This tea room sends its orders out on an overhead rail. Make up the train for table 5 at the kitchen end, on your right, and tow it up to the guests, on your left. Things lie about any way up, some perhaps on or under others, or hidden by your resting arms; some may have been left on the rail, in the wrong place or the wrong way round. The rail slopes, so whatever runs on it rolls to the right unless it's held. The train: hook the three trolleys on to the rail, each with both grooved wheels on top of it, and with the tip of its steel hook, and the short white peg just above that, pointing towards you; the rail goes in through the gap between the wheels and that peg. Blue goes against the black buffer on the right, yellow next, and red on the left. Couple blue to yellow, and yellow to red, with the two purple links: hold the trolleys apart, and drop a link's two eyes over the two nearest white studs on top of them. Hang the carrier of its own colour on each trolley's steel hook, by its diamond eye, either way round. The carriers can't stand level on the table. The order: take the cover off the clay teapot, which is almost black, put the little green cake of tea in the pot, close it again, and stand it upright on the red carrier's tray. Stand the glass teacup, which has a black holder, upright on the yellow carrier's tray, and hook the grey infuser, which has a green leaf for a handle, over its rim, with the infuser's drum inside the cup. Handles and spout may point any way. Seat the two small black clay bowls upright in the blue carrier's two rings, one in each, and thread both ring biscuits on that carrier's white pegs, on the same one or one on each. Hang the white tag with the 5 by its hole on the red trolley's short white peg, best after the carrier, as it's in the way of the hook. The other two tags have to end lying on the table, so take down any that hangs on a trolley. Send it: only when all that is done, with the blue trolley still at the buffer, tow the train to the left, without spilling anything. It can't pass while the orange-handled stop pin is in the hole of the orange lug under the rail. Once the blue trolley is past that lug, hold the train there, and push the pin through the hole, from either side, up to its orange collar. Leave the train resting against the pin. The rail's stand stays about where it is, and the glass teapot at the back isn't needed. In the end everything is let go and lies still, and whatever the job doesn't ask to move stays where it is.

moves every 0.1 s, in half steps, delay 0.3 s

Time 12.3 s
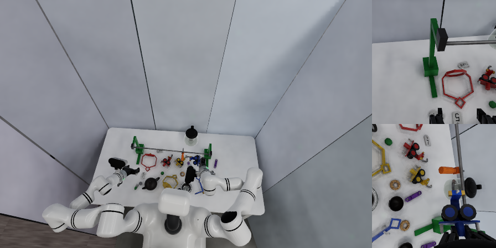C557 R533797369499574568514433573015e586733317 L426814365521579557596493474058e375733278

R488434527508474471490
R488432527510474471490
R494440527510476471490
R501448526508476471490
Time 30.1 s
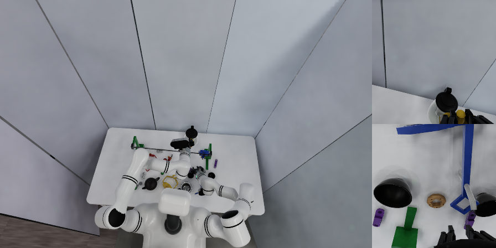C557 R528843375486577563402500479023e582755303 L512782400509554583599483500015e455720338

L506518497506506517490
L502516500505504511490
L502512500503502506490
L502512500
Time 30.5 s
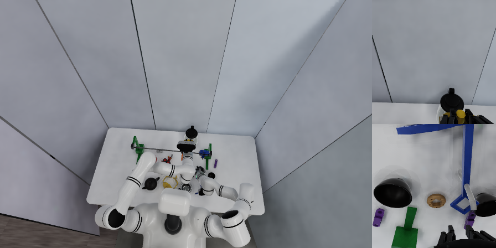C557 R528843375486577563402500479023e582755303 L513785399506551586600500493015e460722335

L502512500
L500510502
L498512502
L500508502
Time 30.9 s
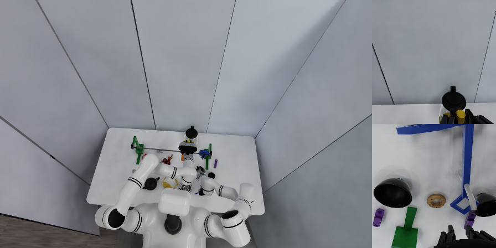C557 R528843375486577563402500479023e582755303 L514788399505550586600504492015e462724334

hold
Le494510499
Le494508501
hold
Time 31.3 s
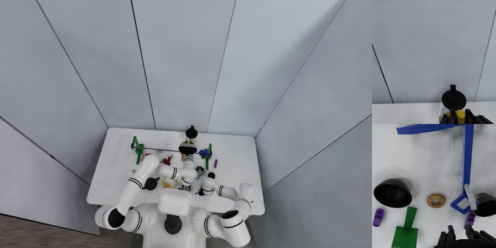C557 R528843375486577563402500479023e582755303 L514790399505550586600504492015e463726334

hold
hold
hold
hold
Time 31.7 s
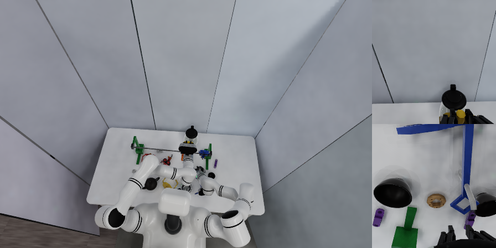C557 R528843375486577563402500479023e582755303 L514790399505550586600504492015e462727334

hold
hold
L499500492500502502490
L498500482
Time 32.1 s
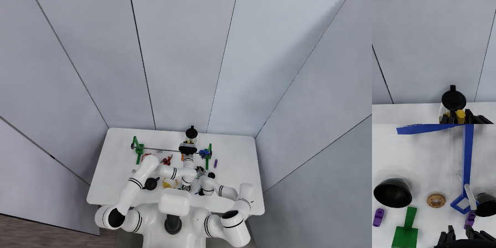C557 R528843375486577563402500479023e582755303 L514790400505550586600504492015e462727334

L499500476
L499500474
L500502470
L500502470
L502502472
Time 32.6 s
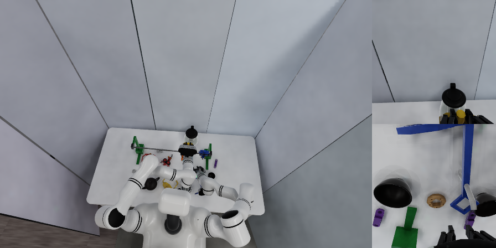C557 R528843375486577563402500479023e582755303 L513790395504550586600505492015e462727334

L502502472
L503508478
L502514486
L501510494
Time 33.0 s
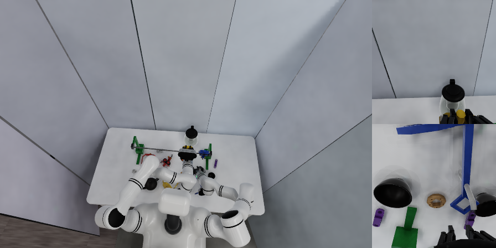C557 R528843375486577563402500479023e582755303 L513790390504550586600505492015e463728333

L494510499
L492510501
L494510499
L496504497
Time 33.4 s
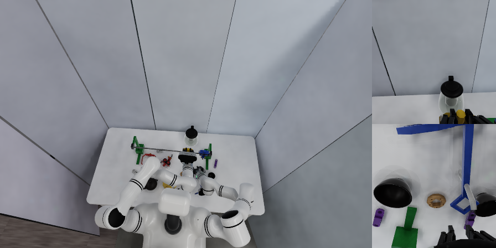C557 R528843375486577563402500479023e582755303 L512792388505550587599505491015e463729332

L492502499e490512501
L488502500e486512502
L490502501
L496500499
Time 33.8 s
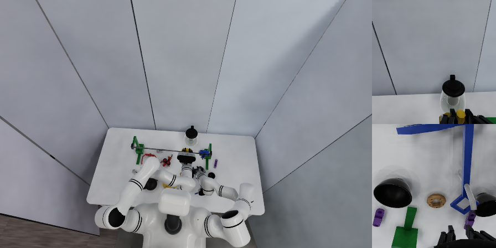C557 R528843375486577563402500479023e582755303 L511793388505550586599505491015e463730333

hold
hold
hold
hold
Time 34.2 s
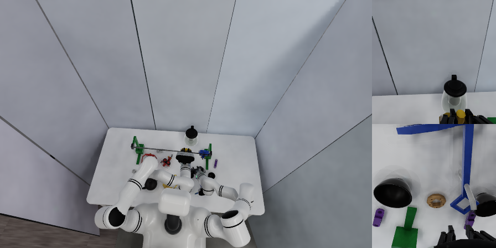C557 R528843375486577563402500479023e581755303 L510793388505550586599505491015e461731333

hold
R486500502
R473500503
R469498504
R484500502
R490500503
R489500505
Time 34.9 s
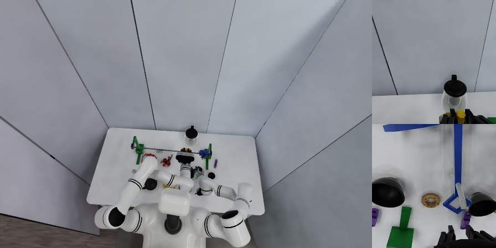C557 R524843375486577562402500479023e579756304 L510793388505550586599505491015e461731333

R485498504
R488500502
R490500503
R490498503
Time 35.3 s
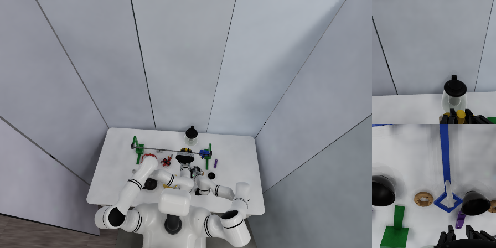C557 R521843375486577563402500479023e577756305 L510793388505550586599505491015e461731333

R490498503
R496500503
hold
hold
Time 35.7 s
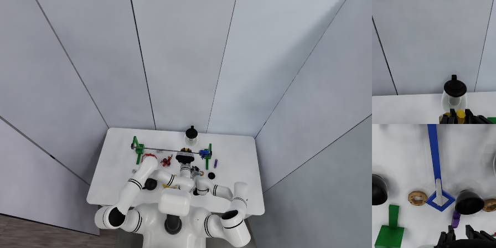C557 R519843375486577563402500479023e575757306 L510793388505550586599505491015e461731333

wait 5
R497512508
R494522517
R492514511
R491510509
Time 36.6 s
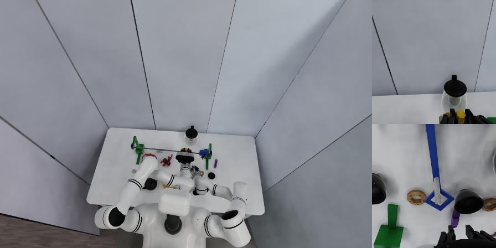C557 R519844376487577563402500479023e574757306 L510793388505550586599505491015e461731333

R494514511
R494514513
R493512509
R495510507
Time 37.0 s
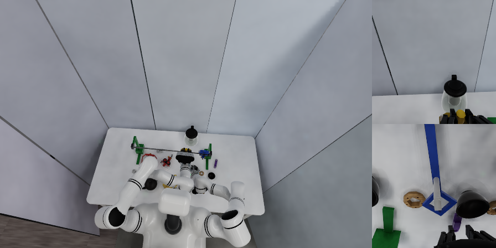C557 R518848379487577563402501479023e571758307 L510793388505550586599505491015e461731333

R497504506
R497504506
R497506506
R497508508
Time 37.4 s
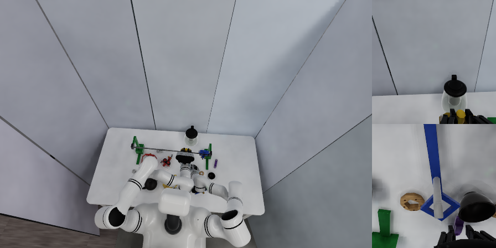C557 R518850380487577562402500479023e569759307 L510793388505550586599505491015e461731333

R495506505
R498504502500500502477
R498500502500500502477e501494508
R502500500500500500487e501494508
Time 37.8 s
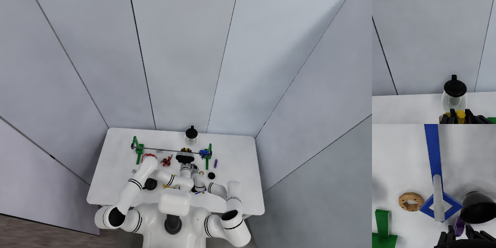C557 R517851381487577563402500479023e568759307 L510793388505550586599505491015e461731333

R504500503500500498487
R502500500500500500487
hold
hold
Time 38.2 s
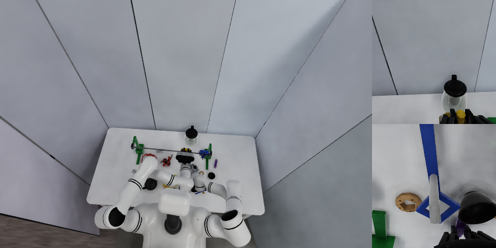C557 R517852382486577562402500479014e567758308 L510793388505550586599505491015e461731333

hold
hold
hold
hold
R500488500
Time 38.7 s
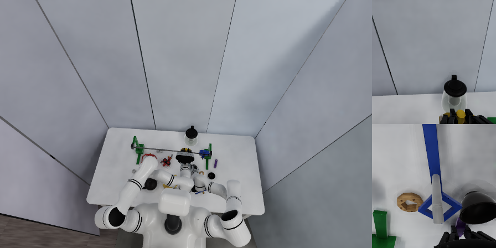C557 R517852382486577562402500479014e567758308 L510793388505550586599505491015e461731333

R500476498
R507458493501494496490
R512444487499490496490
R521430479499484494490
R530420470501478492490
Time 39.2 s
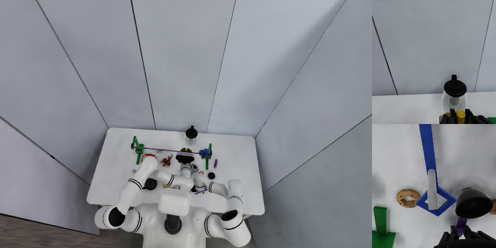C557 R516848381485577562403499477015e570756309 L510793388505550586599505491015e461731333

R534414470501474492490
R537412477501472492490
R536410489501468494490
R535412497501466496490
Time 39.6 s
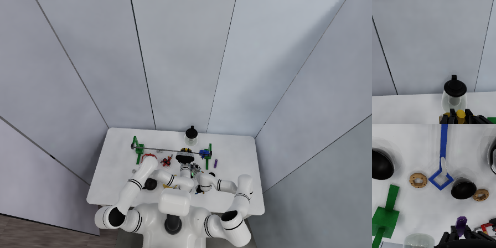C557 R518831373477578558408502461015e584743312 L510793388505550586599505491015e461731333

R535412511502468498490e545374498
R530412518502466500490e527364497
R530412520504466503490
R529404528506468503490
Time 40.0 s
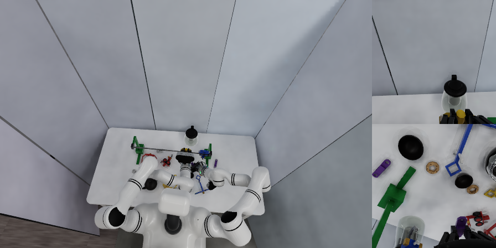C557 R524814370465579550421504439014e594719314 L510793388505550586599505491015e461731333

R520408531514474498490
R508438531503484506490
R512452518493476507490
R517446524487466510490e563614454
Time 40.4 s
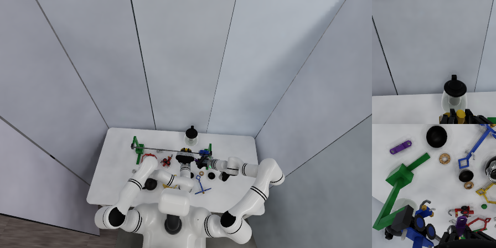C557 R529797373454577544439509422014e596699313 L510793388505550586599505491015e461731333

R513436510482454516490e542614471
R485436492483444524490e512600498
R466436498490444527490e480578526
R458470500499454520490
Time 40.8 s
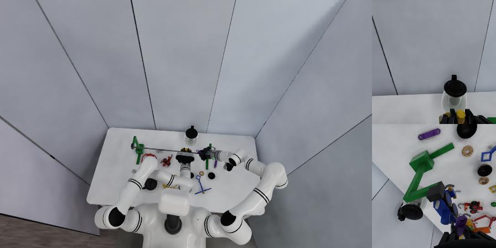C557 R534792381455579542447514416014e599701310 L510793388505550586599505491015e461731333

R457500506507466511490
R469506506505480505490
R477508505504488503490
R479512505504490503490
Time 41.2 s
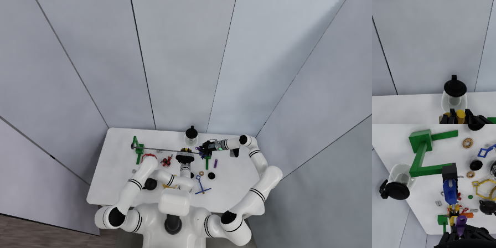C557 R530784383436574522477509403014e597714314 L510793388505550586599505491015e461731333

R481514504504490503490
R486510502504492503490
R490508503
R492510503502498502490
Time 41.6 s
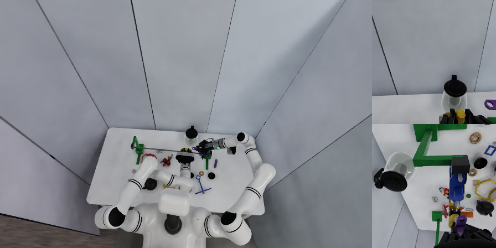C557 R526786384433572518488512402014e592719318 L510793388505550586599505491015e461731333

R494510501
R496510501500498500490
R498512502
R496506501
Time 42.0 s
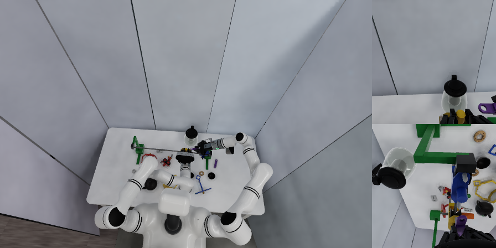C557 R524788384432571517489514401014e590721319 L510793388505550586599505491015e461731333

R498504500
hold
hold
hold
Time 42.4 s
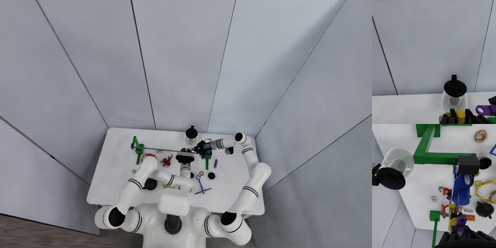C557 R524790385432571517490514401014e589721319 L510793388505550586599505491015e461731333

R498506500500498500490
R498510500500496500490
R498510498
R496510499
R498510500
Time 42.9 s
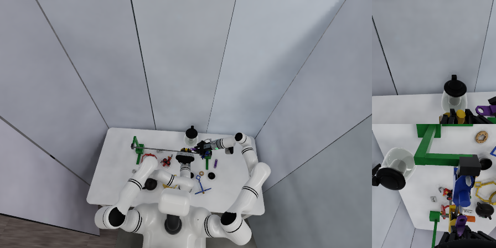C557 R524790385432571516491514401014e588722320 L510793388505550586599505491015e461731333

R498512500500498500490
R500508500
R498508498
R498510500
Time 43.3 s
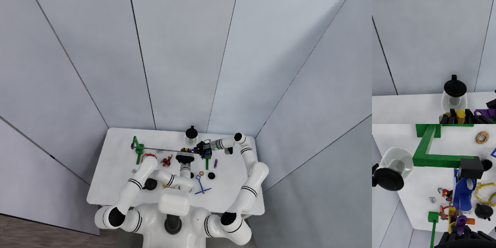C557 R524792385432571515492514401014e587723320 L510793388505550586599505491015e461731333

R500510500
R500510500
R500512500
R500510500
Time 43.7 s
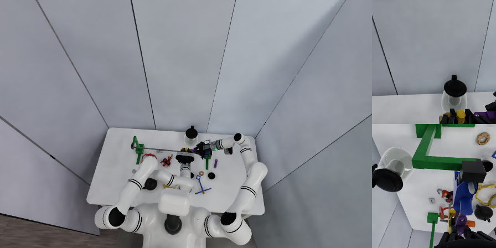C557 R523794385431571515493514401014e586724321 L510793388505550586599505491015e461731333

R502504500
hold
hold
hold
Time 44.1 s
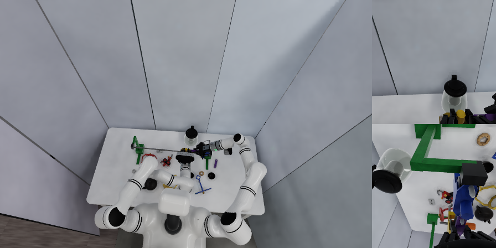C557 R523795385431571515493514401014e585725321 L510793388505550586599505491015e461731333

hold
R500502500500500500514 L500500500502500500514
R500500500500500500509 L500500500502500500509
R500500500500500500506 L500500500500500500507
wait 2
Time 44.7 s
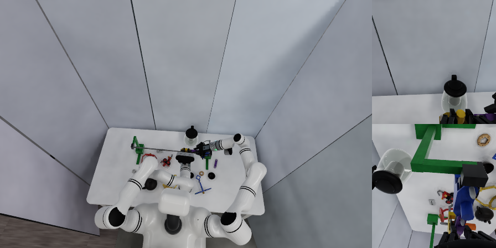C557 R523796385431571515493514401019e585725321 L510794388505550587599505491019e461731333

hold
R506494497 L499496492
R513486496 L498490484
R525478491502500498500 L497486473500498498500
R534472488 L496486469499498494500
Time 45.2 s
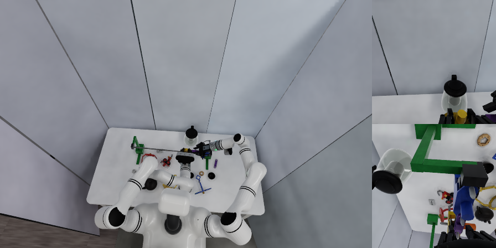C557 R523796385432571515493514401023e586725321 L510793388505550587599505491024e461731333

R549472480509500495500 L492494469496496487500
R557472469515498492500 L485500476492490483500
R547484480511500493500 L489502489493492489500
R553492479513500492500 L489508494494492487500
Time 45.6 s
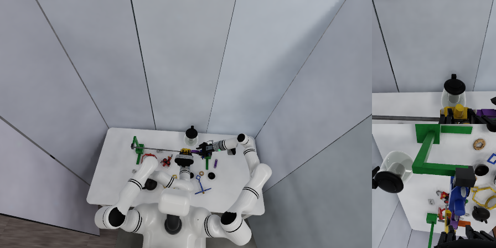C557 R528791382432572516494516401023e591722317 L509791383505550586600502493024e461731333

R553492465520496488500 L483514494492490481500
R561496466518498486500e547496432 L482514496492490481500
R563504466518498486500e539502431 L482514496490488481500
R562514458518496486500 L482516496489486478500
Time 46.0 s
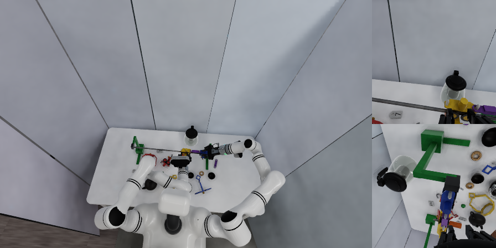C557 R537788376435573521498526403023e601718307 L506792380505554584600491500024e458733334

R562514460518496486500 L482516496491488479500
R559516463518496486500 L482516498491486479500
R560524460518496484500 L480518495489484478500
R551524466514498488500 L484514496492488481500
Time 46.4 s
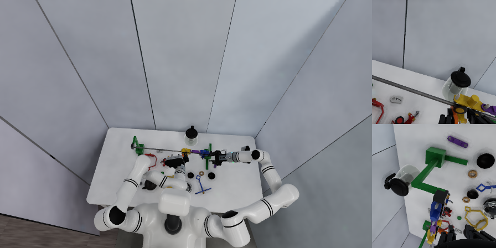C557 R548788368441575529504539408023e610717293 L502796379506559581597476510024e452735335

R546522470511500489500e510512441 L480518495491486479500
R544520470514498488500e506514438 L476522495487480474500
R527518475507498493500 L470524496486478472500
R509508491 L472524496486478472500
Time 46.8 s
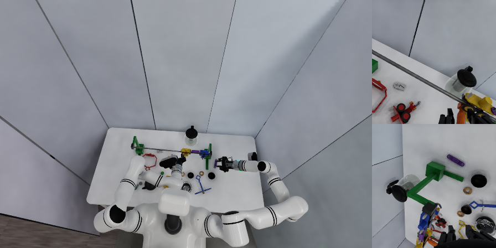C557 R560792361448576538512551415023e614716280 L498799378508563577589461523024e444739335

L470522496486476472500
L473522494485476474500
L471522492485476474500
L473520492485476474500
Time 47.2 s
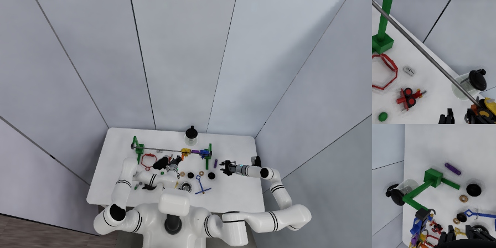C557 R563795357450577540515553416023e614718274 L492804377509570571574447542024e435743333

L473518492483474476500
L473518490483474476500
L473518490485474476500
L471520490485474476500
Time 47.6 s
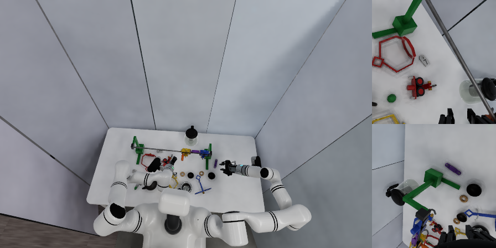C557 R563795358450577540515553416023e614718274 L487808376509575565554441560024e427747330

L473518490485472478500
L471518490483472478500
L473518490485472478500e474526468
L471518490485470480500e476526467
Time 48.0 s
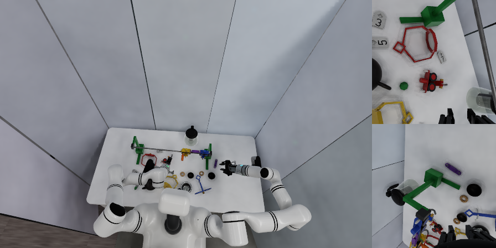C557 R563794358450577540515553416023e614718274 L481812374511580558530441575024e420751326

L476520487483470480500
L475520489483472480500
L473520492484470482500
L471520492484468482500
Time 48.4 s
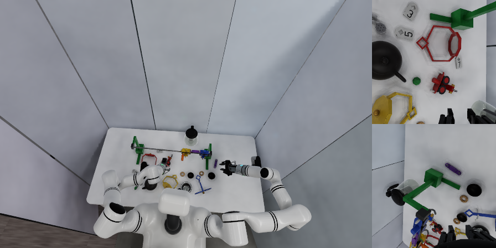C557 R563794358450577540515553416023e614718274 L476815372512584552507447584024e415755321

L476522495484470484500
L480524497482470483500
L489526505484468484500
L495528509484468484500e518518488
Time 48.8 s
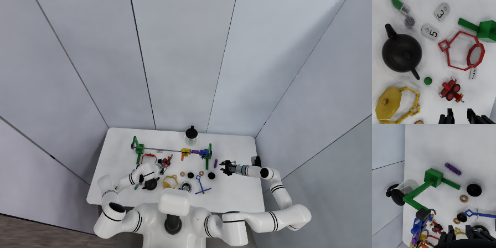C557 R563794358450577540515553416023e614718274 L470820371513589544478459589024e412758316

L502528512484468484500
L506528515482468485500
L508526517482468485500
L510524519484468486500
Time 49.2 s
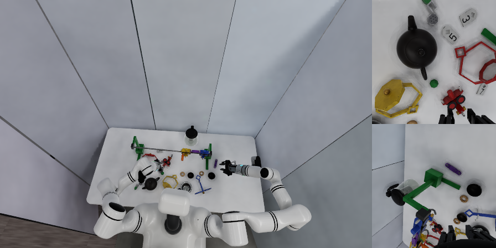C557 R563794358450577540515553416023e614718274 L468824372513592537456471585024e414760314

L508528517485468488500
L510528519485468490500
L510528517487476492500
L510524513491484493500
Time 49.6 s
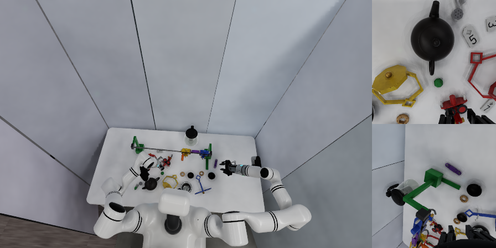C557 R563794358450577540515553416023e614718274 L468831376514595528432489573024e420761316

L509520511493486495500
L507512507496492497500
L507508505498496498500
L503510504
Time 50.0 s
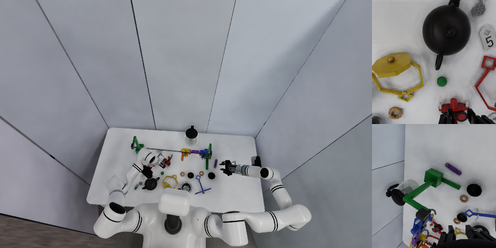C557 R563794358450577540515553416023e614718274 L468836379514596523422497563024e424760318

L505510507e497492510
L507510505500498498500e497490510
L503508506500496498500
L501510506
